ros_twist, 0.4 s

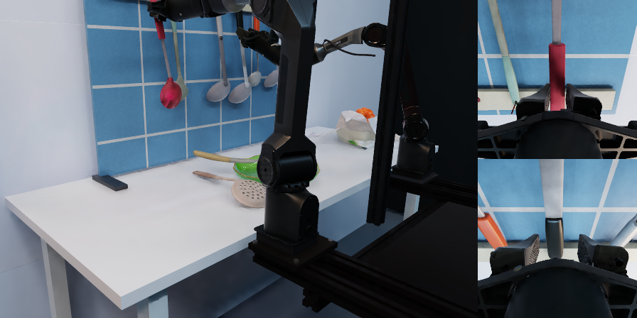R 529 -150 419, 89 -1 46, 1 100 0, 46. L 501 212 453, 100 -1 -6, 1 100 0, 23. Camera -402 839 358, 67 -69 -27, -72 -70 1

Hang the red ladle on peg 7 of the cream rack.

right_twist: {linear: {x: -0.068, y: 0.002, z: 0.018}, angular: {x: 0.00, y: 0.00, z: 0.01}}
right_gripper: {position: 0.046}
left_twist: {linear: {x: 0.022, y: 0.000, z: 0.000}, angular: {x: -0.01, y: 0.00, z: 0.00}}
left_gripper: {position: 0.000}
